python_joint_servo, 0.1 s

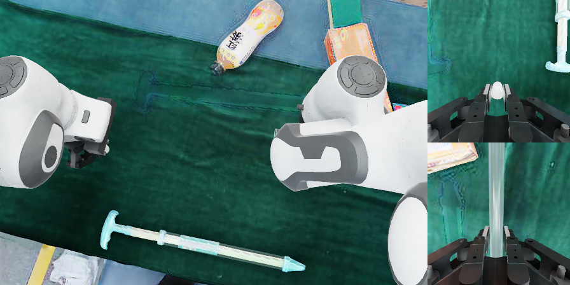R joints 1 49 11 -119 -14 167 57, 525 -99 77, -2 8 -100, -98 -18 0, 18. L joints 35 37 -19 -146 13 178 49, 400 284 111, 0 -20 -98, -100 -4 1, 17. Camera 218 11 1105, 23 6 -97, 24 -97 0
right.servo_j([0.026, 0.860, 0.183, -2.068, -0.253, 2.910, 1.003])
right.gripper.move(0.018)
left.servo_j([0.610, 0.650, -0.328, -2.554, 0.224, 3.109, 0.858])
left.gripper.move(0.017)

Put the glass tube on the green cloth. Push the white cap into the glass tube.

right.servo_j([-0.102, 0.847, 0.315, -2.131, -0.206, 2.949, 0.949])
right.gripper.move(0.000)
left.servo_j([0.897, 0.711, -0.580, -2.542, 0.214, 3.023, 0.940])
left.gripper.move(0.000)
